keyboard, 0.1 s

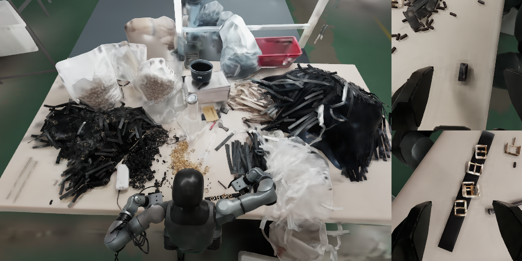R 204 1088 288, -56 76 -32, -48 2 88, 59. L -172 1121 235, 65 76 8, 12 -1 -99, 68. Camera 1159, 1 85 53, 100 -1 0

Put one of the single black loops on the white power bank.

L> f1 w1 x41
